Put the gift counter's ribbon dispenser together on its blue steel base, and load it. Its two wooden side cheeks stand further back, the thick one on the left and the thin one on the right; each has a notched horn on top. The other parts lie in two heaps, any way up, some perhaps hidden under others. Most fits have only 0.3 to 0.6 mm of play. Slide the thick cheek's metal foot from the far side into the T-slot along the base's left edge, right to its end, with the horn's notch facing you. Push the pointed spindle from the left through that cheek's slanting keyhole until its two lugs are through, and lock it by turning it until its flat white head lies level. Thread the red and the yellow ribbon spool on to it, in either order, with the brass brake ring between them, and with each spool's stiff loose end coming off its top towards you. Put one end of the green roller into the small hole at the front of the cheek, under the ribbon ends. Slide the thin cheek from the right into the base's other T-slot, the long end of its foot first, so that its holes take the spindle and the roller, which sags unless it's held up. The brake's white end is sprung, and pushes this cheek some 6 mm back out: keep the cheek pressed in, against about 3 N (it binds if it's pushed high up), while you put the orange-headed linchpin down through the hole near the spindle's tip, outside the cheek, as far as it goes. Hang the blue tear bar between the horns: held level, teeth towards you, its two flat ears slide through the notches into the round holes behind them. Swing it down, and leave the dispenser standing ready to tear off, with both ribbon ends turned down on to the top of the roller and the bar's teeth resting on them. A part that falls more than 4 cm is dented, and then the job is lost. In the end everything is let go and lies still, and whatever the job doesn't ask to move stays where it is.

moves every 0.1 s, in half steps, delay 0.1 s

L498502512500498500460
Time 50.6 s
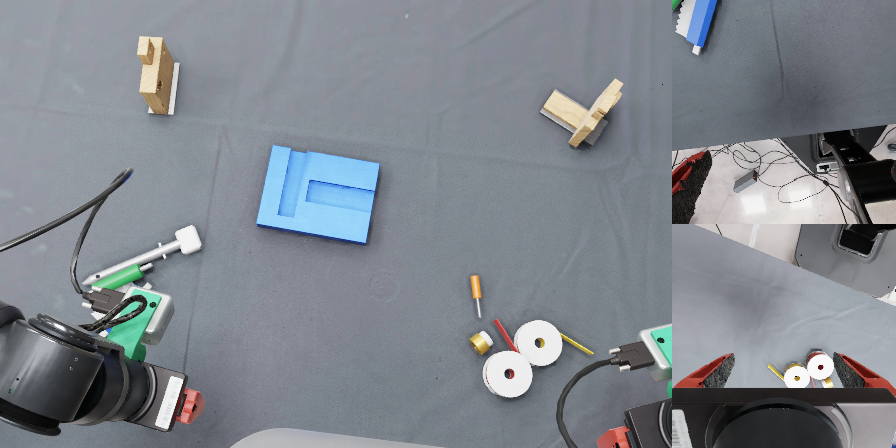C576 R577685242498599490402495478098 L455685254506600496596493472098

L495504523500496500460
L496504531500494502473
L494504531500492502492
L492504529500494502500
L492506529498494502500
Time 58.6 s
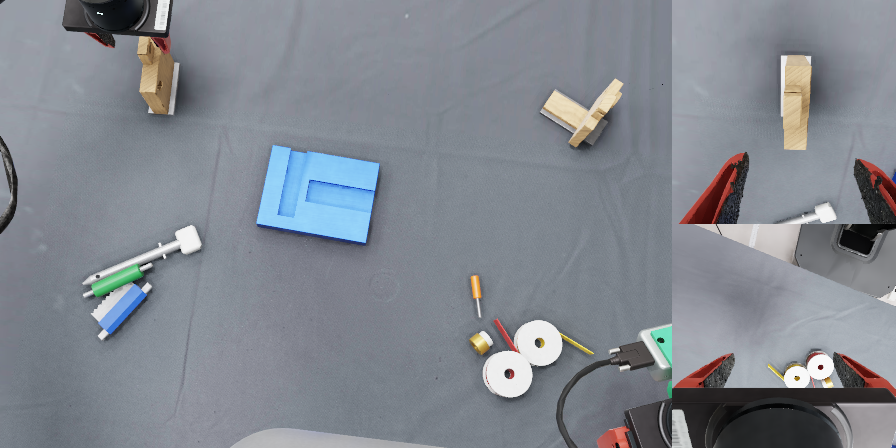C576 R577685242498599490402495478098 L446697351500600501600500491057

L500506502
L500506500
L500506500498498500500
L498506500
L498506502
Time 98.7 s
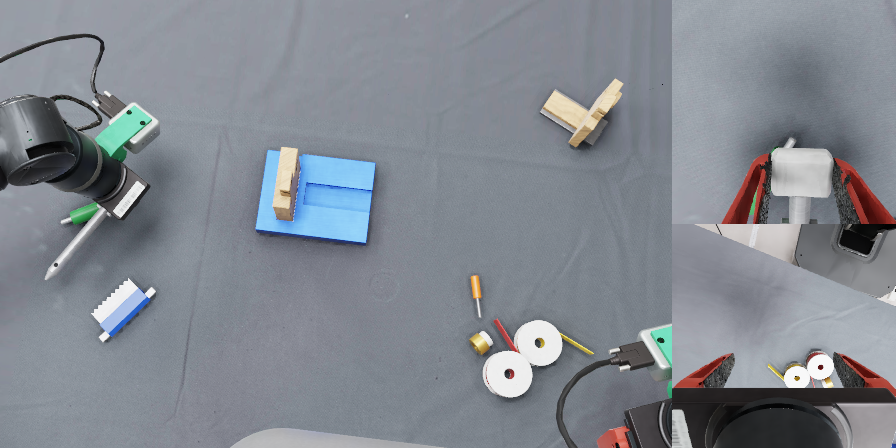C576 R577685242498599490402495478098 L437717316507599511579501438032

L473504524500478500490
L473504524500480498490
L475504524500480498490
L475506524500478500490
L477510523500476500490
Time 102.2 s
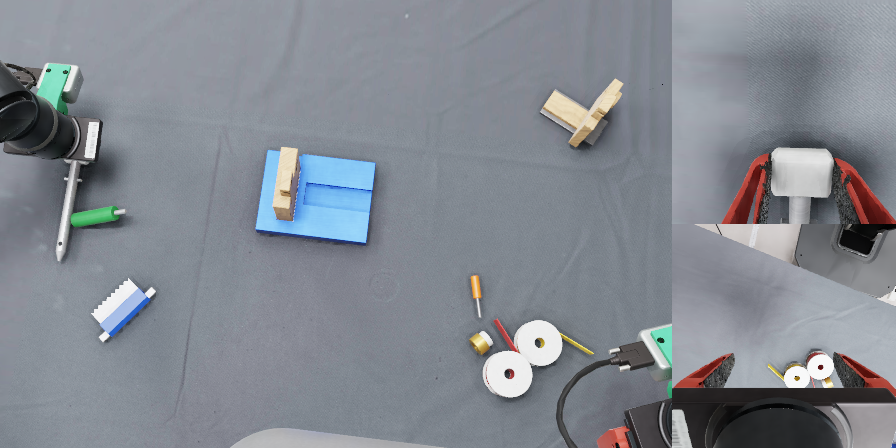C576 R577685242498599490402495478098 L419727330501599513599501489032

L506514499
L506514497
L506512497
L506510497
L504504499
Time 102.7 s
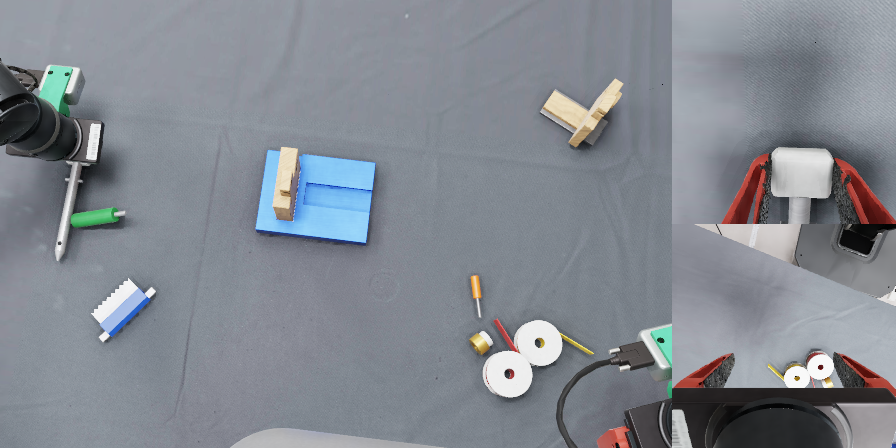C576 R577685242498599490402495478098 L420728330501599513599501489032

hold
hold
hold
L502500500500500500520
L502500500500500500520
L500500500500500500516
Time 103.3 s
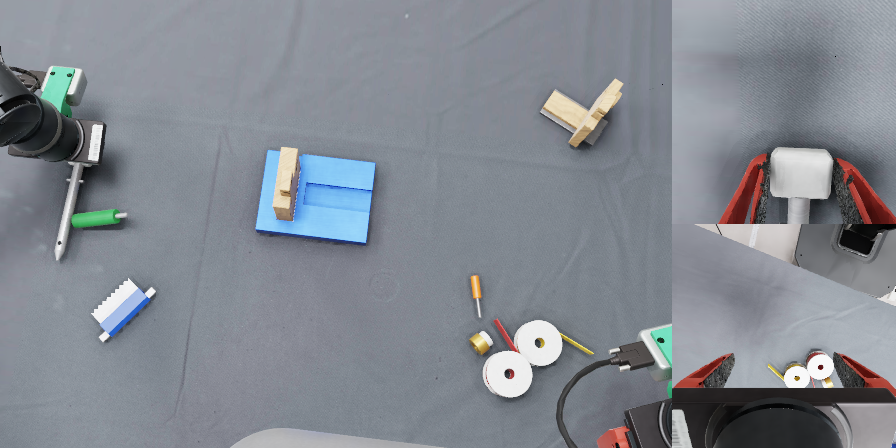C576 R577685242498599490402495478098 L420729330501599513599500488041

L494498501
L494498501
L494498501
L496498501
L496486501
L496474501
L494466501
L494464501500502500500
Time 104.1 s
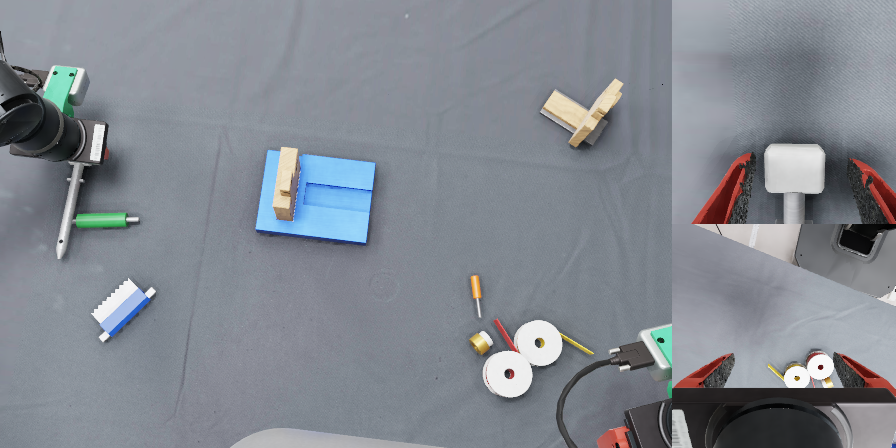C576 R577685242498599490402495478098 L421727330501599513599500488050

L494466499
L498476500498516502500
L502488502499532504500
L504494503497536506500
L504496501497536506500
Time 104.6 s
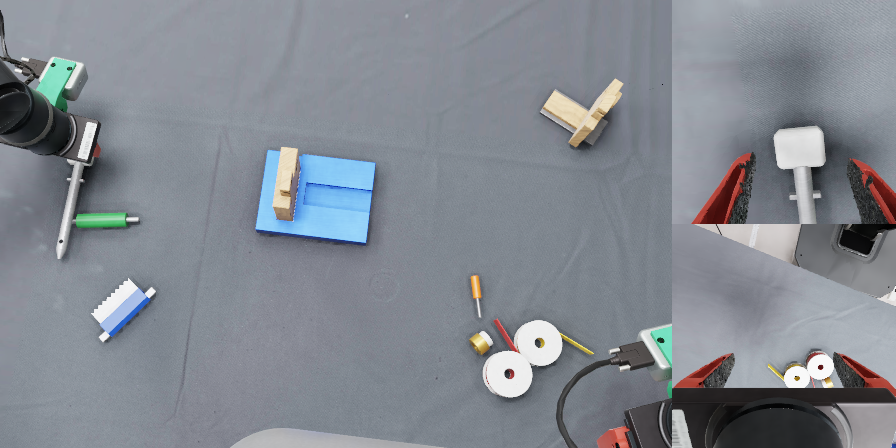C576 R577685242498599490402495478098 L420722330501599512596503473050

L504496503497536504500
L504496501496536503500
L502496502496534503500
L502494502497534504500
L502494502495536505500
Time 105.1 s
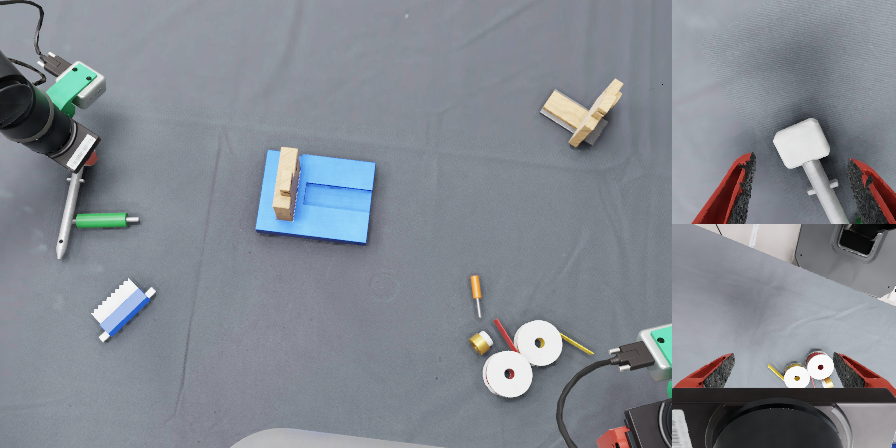C576 R577685242498599490402495478098 L419722330500600509582505443050

L504494503494536503500
L504496503496536503500
L504496503496536503500
L504496501496536503500
L504494503496536501500
